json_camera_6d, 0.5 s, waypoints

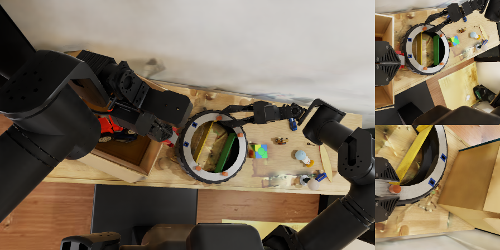R 138 -29 998, -87 10 48, -10 -99 4, 26. L -51 16 610, 27 31 91, -40 90 -18, 0. Camera 1019, 28 -7 -96
{"right": {"position": [0.138, -0.029, 0.998], "rotation": [-0.477, 0.015, -0.879, -0.098, -0.995, 0.036], "gripper": 0.026}, "left": {"position": [-0.051, 0.016, 0.610], "rotation": [0.874, 0.318, -0.368, -0.403, 0.897, -0.180], "gripper": 0.000}}

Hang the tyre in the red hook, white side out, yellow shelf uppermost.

{"right": {"position": [0.209, -0.038, 0.951], "rotation": [-0.481, 0.015, -0.877, -0.097, -0.995, 0.036], "gripper": 0.026}, "left": {"position": [-0.051, 0.016, 0.610], "rotation": [0.874, 0.318, -0.368, -0.403, 0.898, -0.179], "gripper": 0.000}}
